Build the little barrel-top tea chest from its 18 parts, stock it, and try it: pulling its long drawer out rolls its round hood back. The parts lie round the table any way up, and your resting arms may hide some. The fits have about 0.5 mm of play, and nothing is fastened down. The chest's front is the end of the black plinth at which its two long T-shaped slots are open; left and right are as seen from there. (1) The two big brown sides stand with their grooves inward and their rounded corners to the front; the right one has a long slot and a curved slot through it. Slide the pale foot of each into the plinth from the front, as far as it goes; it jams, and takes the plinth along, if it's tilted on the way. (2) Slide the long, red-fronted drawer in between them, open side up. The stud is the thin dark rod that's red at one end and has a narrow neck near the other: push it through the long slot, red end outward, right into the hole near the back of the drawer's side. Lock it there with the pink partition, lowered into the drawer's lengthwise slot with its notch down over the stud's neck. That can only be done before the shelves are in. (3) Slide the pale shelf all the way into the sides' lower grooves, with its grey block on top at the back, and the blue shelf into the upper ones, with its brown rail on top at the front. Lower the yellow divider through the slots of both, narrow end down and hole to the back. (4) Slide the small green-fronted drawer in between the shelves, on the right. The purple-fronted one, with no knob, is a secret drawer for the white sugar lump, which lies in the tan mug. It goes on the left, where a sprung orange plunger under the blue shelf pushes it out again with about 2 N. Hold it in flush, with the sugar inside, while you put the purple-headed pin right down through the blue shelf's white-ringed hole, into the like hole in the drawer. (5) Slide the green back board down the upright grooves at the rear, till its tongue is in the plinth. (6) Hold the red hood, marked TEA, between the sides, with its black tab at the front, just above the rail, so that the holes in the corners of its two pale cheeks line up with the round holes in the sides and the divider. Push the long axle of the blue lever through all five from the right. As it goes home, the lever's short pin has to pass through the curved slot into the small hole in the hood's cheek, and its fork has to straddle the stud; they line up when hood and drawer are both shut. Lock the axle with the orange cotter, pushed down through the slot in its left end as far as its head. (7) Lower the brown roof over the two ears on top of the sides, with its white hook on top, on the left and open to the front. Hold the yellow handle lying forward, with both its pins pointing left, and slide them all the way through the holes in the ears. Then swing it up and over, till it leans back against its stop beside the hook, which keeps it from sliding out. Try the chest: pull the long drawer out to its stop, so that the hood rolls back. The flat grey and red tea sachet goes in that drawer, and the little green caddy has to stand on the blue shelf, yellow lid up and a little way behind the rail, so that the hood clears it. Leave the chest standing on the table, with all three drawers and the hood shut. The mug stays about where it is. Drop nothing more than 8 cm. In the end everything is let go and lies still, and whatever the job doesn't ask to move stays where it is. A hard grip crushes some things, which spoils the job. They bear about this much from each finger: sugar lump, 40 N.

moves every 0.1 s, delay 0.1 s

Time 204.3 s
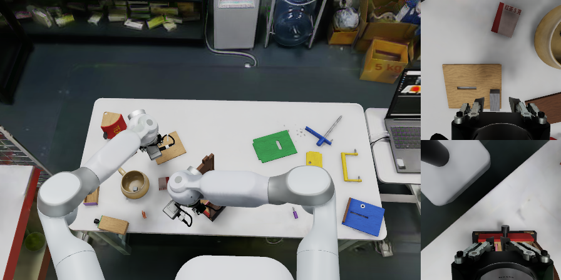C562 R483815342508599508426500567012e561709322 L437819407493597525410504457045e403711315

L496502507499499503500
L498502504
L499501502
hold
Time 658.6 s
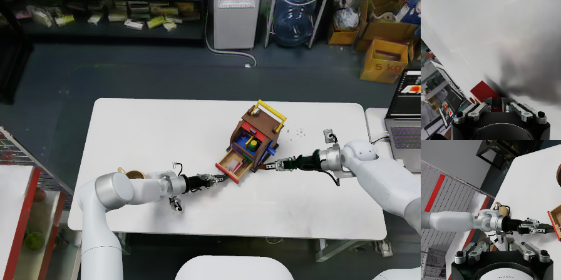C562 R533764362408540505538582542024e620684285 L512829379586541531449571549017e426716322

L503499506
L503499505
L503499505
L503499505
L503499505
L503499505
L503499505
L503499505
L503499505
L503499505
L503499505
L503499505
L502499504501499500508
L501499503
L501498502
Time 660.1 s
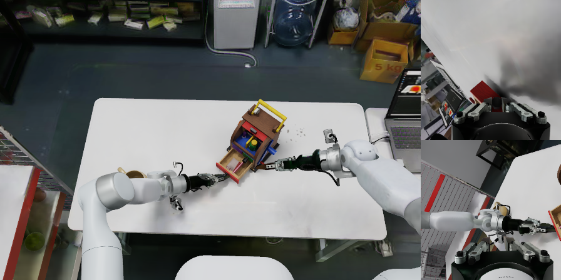C562 R533764362408540505538582542024e620684285 L512829380586541531449571549017e426717322

L500498501
L500498500500500500500
L499498499
hold
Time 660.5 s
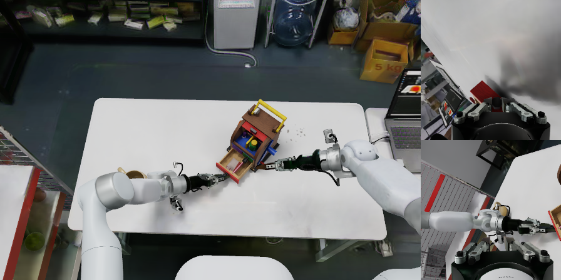C562 R533764362408540505538582542024e620684285 L512828379586541532448571549017e426716322

hold
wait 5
L502499503
L503499505
L505500506
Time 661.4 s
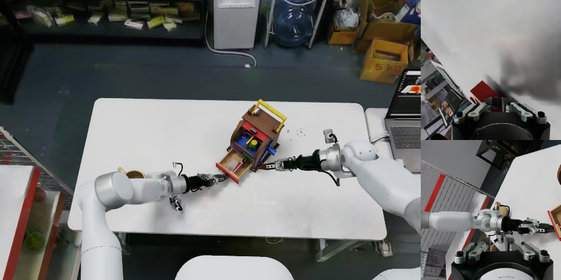C562 R533764362408540505538582542024e620684285 L512828380586541532448570549017e426716322

L506500506
L506500506
L507499506
L507499507
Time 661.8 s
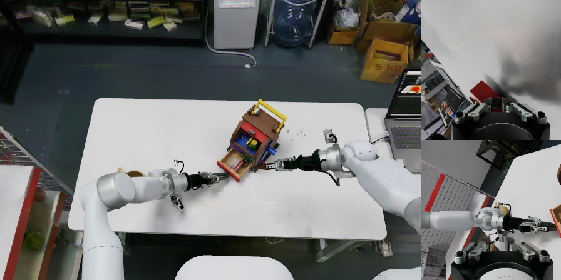C562 R533764362408540505538582542024e620684285 L513828381586541531448570549017e427716323

L508499507
L506499505
L504499503
L503499502
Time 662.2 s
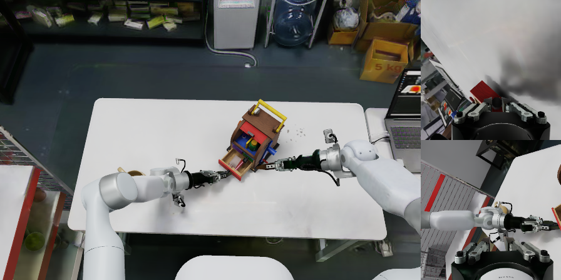C562 R533764362408540505538582542024e620684285 L514828383586541531448570549017e428717323

L503499502
L502500501
hold
hold
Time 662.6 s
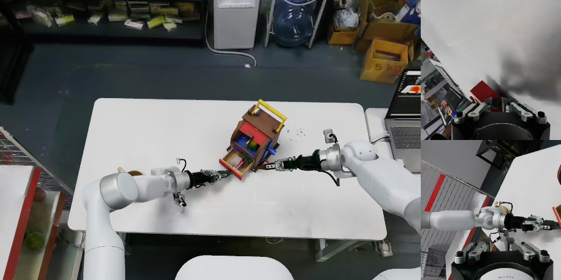C562 R533764362408540505538582542024e620684285 L515828383586541532448570549017e429717323

hold
L503500503
L505500505
L507500507
L507501507
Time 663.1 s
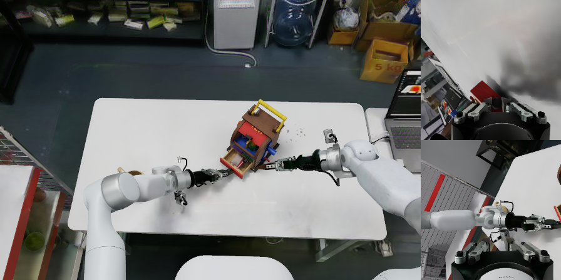C562 R533764362408540505538582542024e620684285 L517828385586541532448571549017e430718323

L506501507
L506501507
L506501507
L506501506
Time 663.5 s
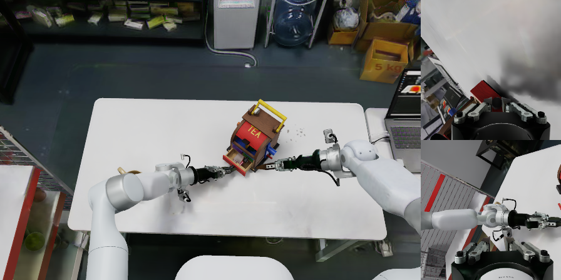C562 R533764362408540505538582542024e620684285 L519828388586540532449571549017e432720323

L503502503
L503502503e499506498
L504502504
L503501504
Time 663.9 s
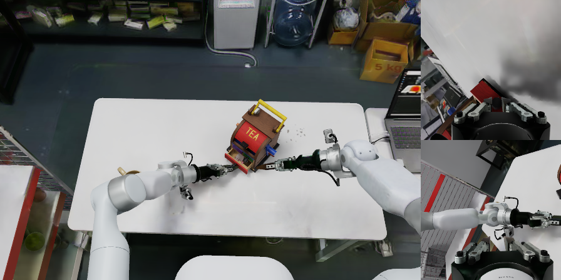C562 R533764362408540505538582542024e620684285 L521828390586540532449571549017e433721322

L503502504
L503502504
L503502503
L501502501
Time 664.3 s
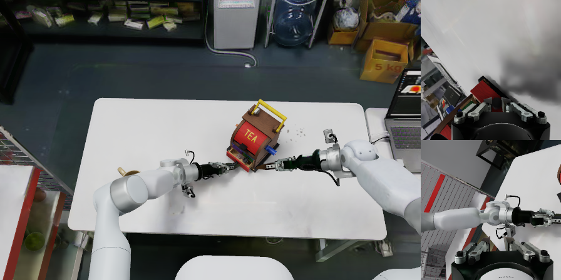C562 R533764362408540505538582542024e620684285 L523828391586540532449571549017e434723322

hold
L500502499
L500502499
L499502499
L499502499
L499502499
L499502499
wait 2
L502501502
L504501505
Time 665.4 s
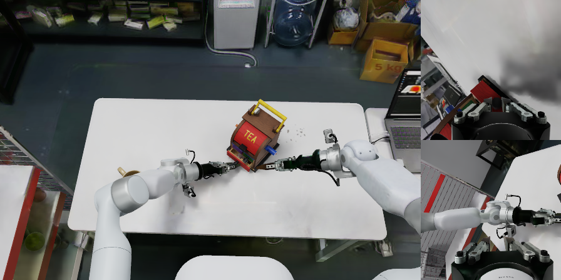C562 R533764362408540505538582542024e620684285 L523828392586540532449571549017e435723322

L506501506
L506501507
L504501505
L503500505
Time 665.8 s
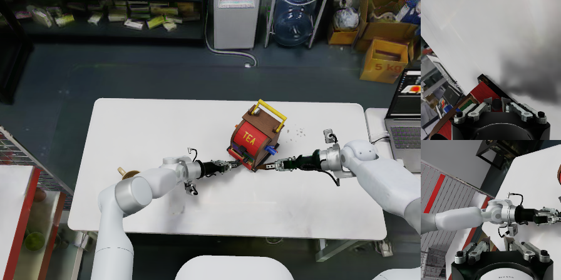C562 R533764362408540505538582542024e620684285 L525828394586540532449571549017e437725322

L503500505
L503500505
L503500505
L502500504
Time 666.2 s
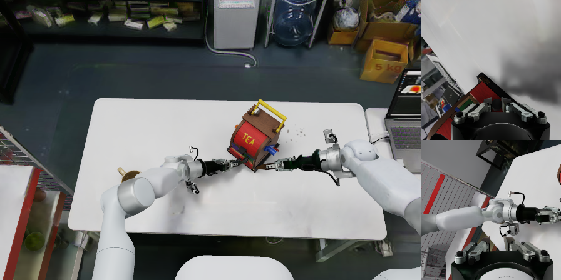C562 R533764362408540505538582542024e620684285 L527829395586540531449571549017e438726322

L501500502
hold
hold
hold
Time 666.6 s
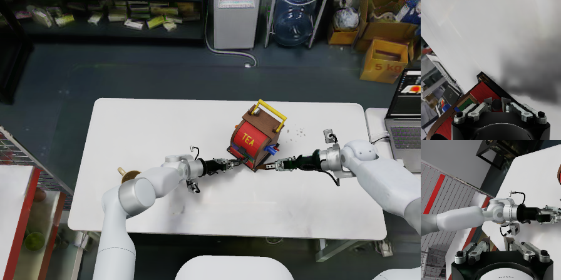C562 R533764362408540505538582542024e620684285 L527829395586540532449571549017e439726321

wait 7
L499500501500500500514
L499500501500500500507
hold
L500498502
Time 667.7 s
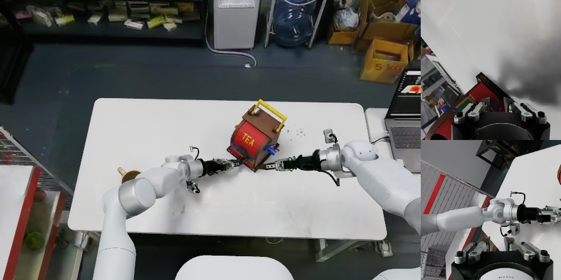C562 R533764362408540505538582542024e620684285 L527829395586541532449571548025e439727321

L500498502
L501499501
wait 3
L498498499
L495496498
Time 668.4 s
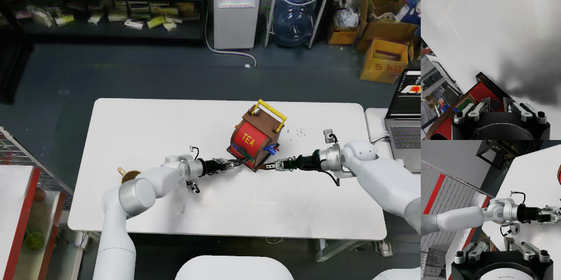C562 R533764362408540505538582542024e620683285 L527829395586541532449571549024e438726322

L489494496
Re493489506 L484494495
Re491487507 L480493492
R501502499 L479492491
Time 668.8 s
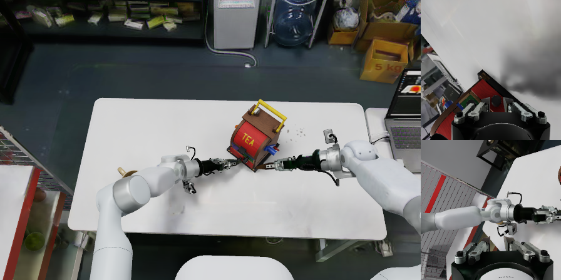C562 R532765361409540505538582542024e619682286 L522826394586540532449571549024e434721322

R501500500500500500540 L479483491499500500540
R501500500500500500540 L480475491499500500540
R500500500500500500540e492489507 L480469492500500500540
R500499501500500500534e490487508 L480470491500500500535e472468497
